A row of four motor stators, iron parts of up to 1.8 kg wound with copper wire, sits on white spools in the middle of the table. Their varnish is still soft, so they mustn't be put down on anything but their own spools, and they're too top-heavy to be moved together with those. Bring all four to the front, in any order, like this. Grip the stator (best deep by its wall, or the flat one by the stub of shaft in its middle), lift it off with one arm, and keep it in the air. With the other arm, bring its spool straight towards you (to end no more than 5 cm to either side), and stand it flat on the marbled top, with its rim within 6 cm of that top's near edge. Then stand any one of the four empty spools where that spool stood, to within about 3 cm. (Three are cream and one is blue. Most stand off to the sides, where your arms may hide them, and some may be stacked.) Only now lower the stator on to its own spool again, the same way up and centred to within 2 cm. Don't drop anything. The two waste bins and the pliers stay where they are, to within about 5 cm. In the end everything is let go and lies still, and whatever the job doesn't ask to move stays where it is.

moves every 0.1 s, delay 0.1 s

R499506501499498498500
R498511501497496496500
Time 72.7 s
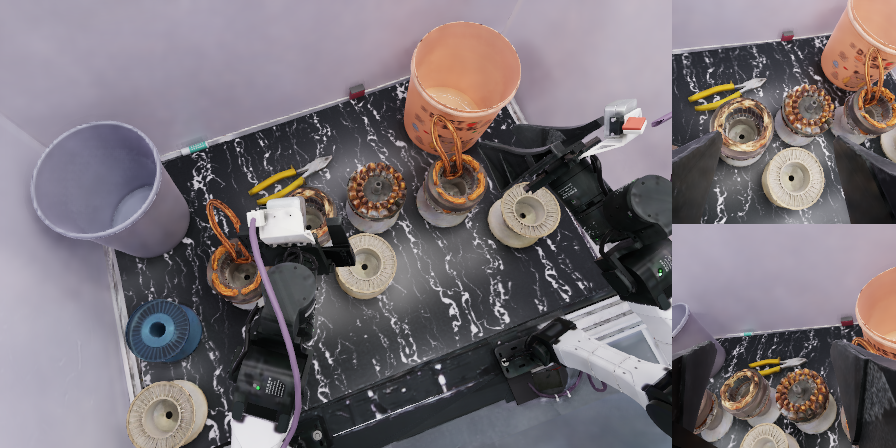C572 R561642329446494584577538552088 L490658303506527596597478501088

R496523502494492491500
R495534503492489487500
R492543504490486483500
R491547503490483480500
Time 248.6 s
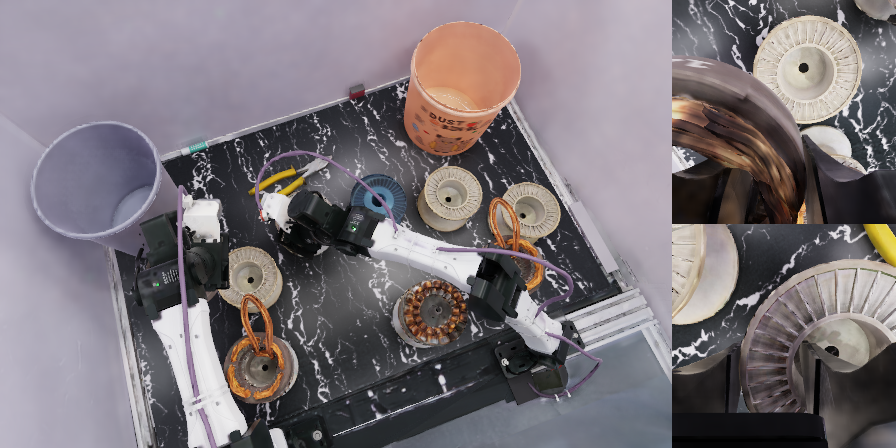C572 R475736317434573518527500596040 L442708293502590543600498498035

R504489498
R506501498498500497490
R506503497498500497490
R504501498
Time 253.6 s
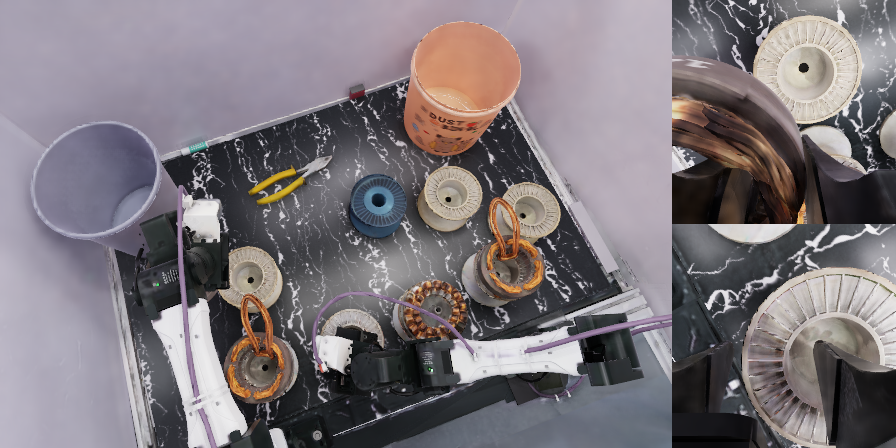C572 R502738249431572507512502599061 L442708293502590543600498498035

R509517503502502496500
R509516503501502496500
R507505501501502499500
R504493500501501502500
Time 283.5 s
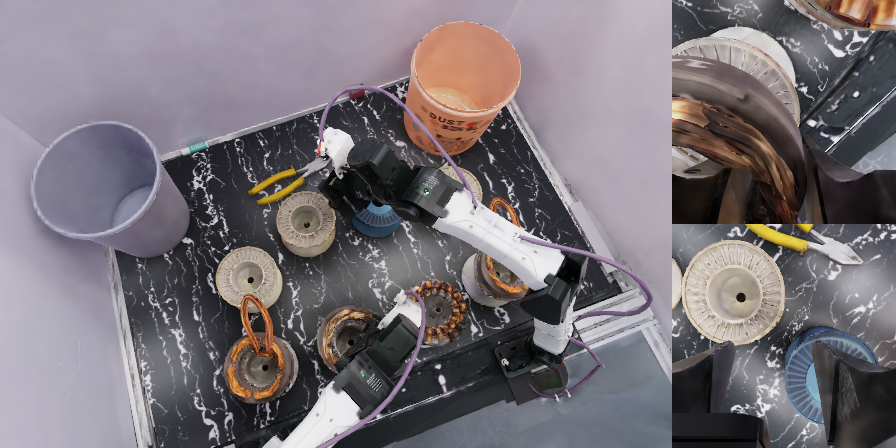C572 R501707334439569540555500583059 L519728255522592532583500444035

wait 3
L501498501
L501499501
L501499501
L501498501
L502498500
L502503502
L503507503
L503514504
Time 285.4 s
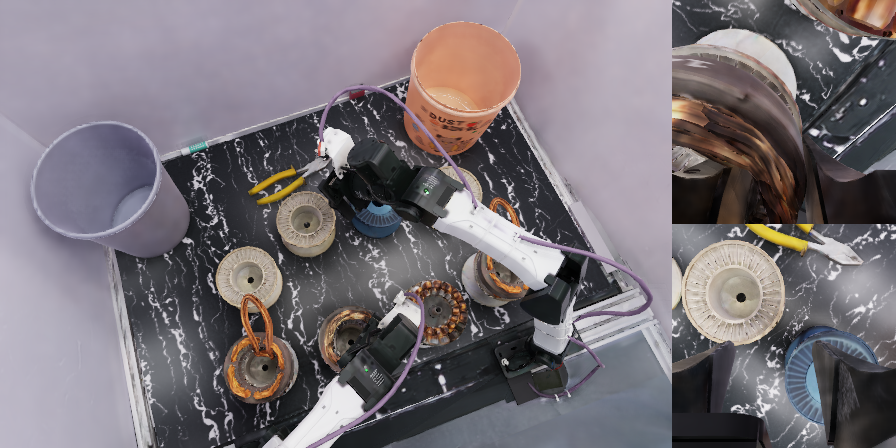C572 R501707334439569540555500583059 L520733259521590537583503445055

L499514489494501500500
L497524480488502502500
L496527476486502502500
L496527476485502502500
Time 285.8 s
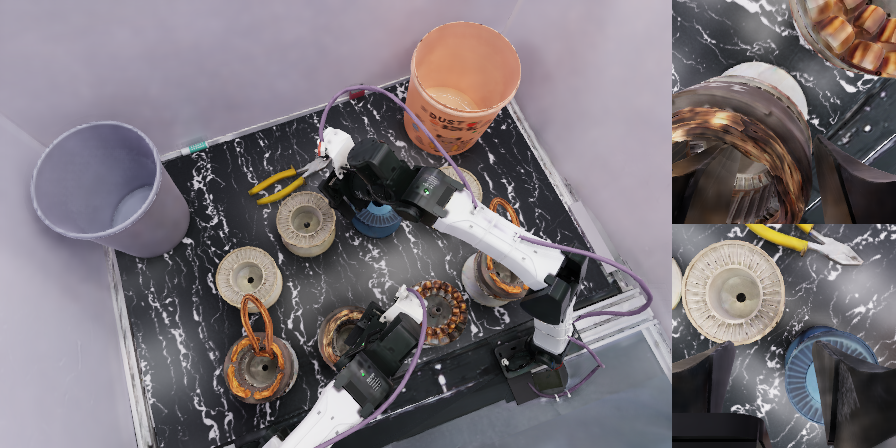C572 R501707334439569540555500583059 L521730262523587544584506446057

L496518477487502501500
L497505480490502500500
L499481485495501498500
L500463489499501496500
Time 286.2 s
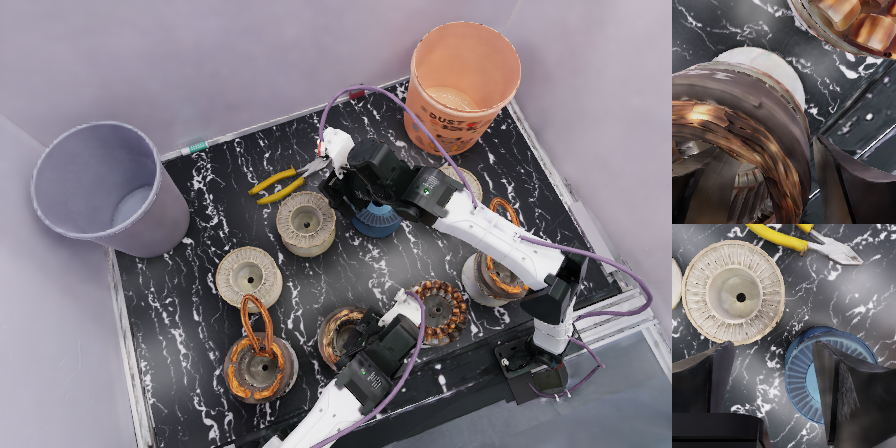C572 R501707334439569540555500583059 L519732258520591537583504444057

L503443493502501493500
L503433494505500491500
L501434492504500492500
L498441490503500495500
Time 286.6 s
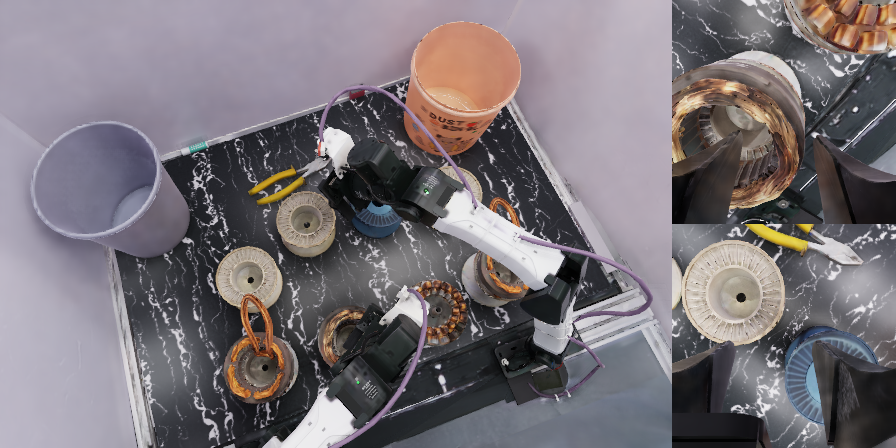C572 R501707334439569540555500583059 L521716260527586544583502444057

L497454489501500497500
L496464489500500498500
L496480490
L496490491
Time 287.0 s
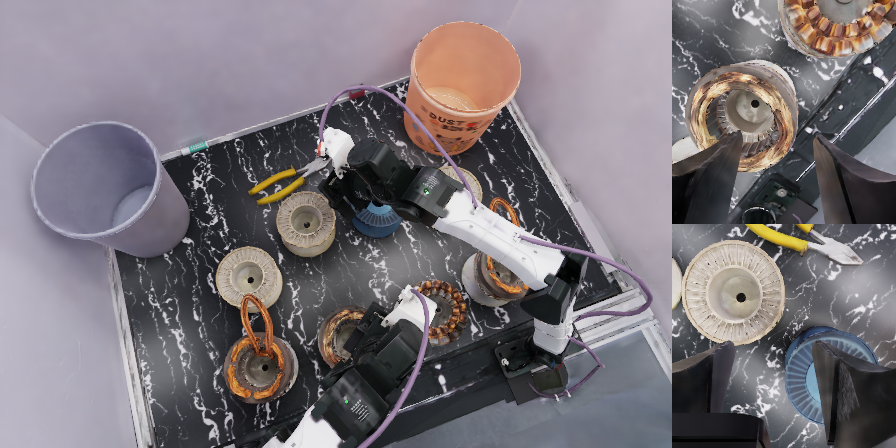C572 R501707334439569540555500583059 L521703259530583547583502444057

L498496493
L500497494
L501496495
L501496496
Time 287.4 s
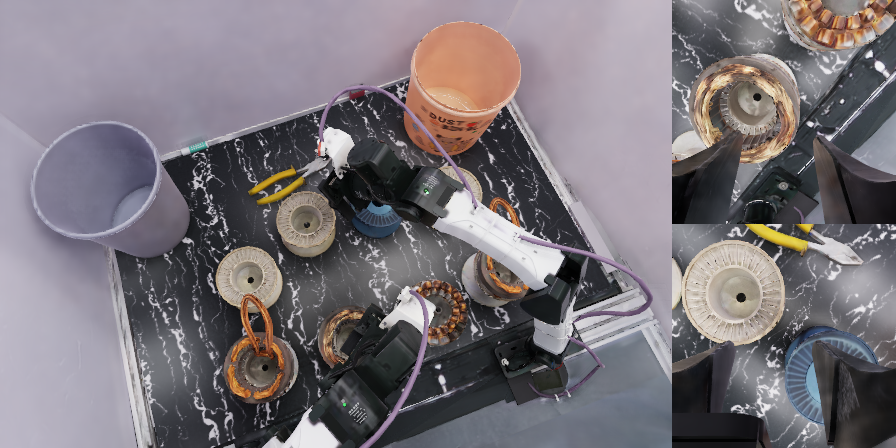C572 R501707334439569540555500583059 L520703258529584546583502444057

L502496497
L502496498
L502498498
L502500498
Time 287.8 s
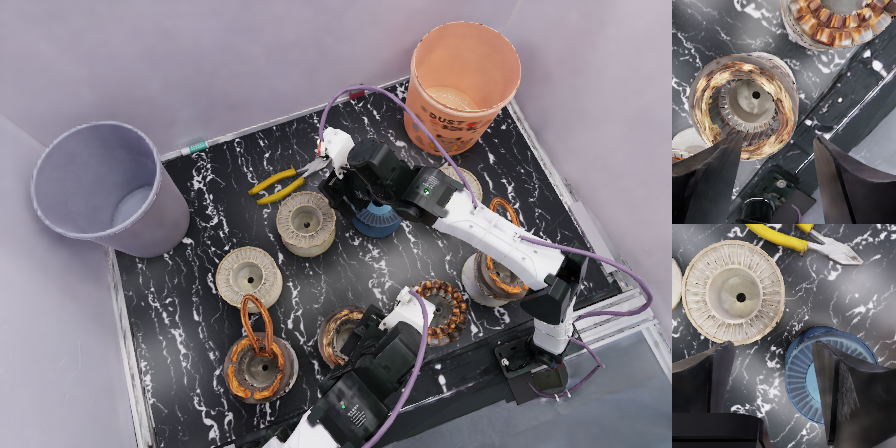C572 R501707334439569540555500583059 L520702258529584546583501445057

L501501498
hold
hold
hold
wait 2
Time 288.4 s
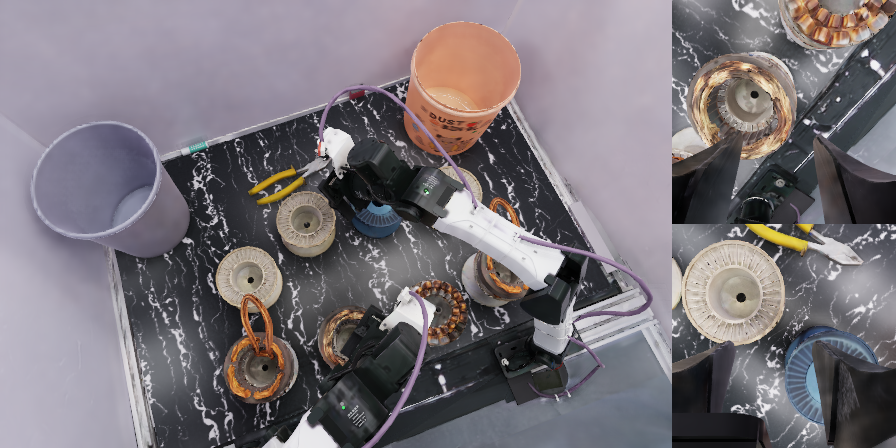C572 R501707334439569540555500583059 L520702257530584546583501445057

hold
hold
hold
hold
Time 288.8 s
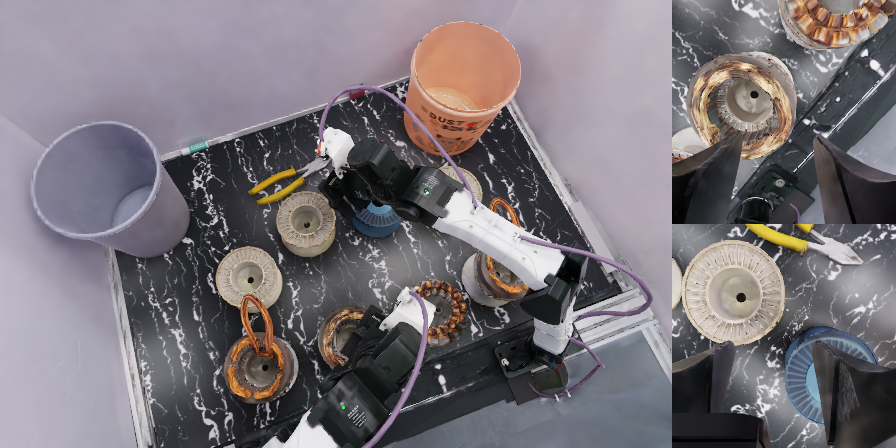C572 R501707334439569540555500583059 L520702257530584546583501445057

hold
hold
hold
hold
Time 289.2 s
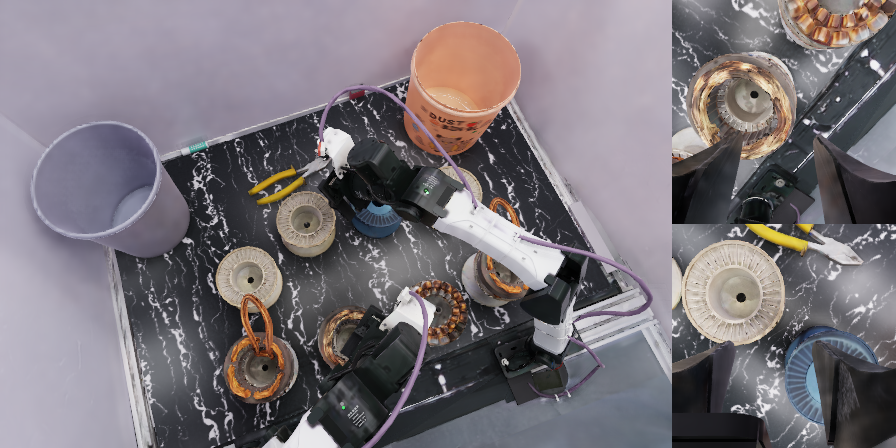C572 R501707334439569540555500583059 L520702257530584546583501445057

done
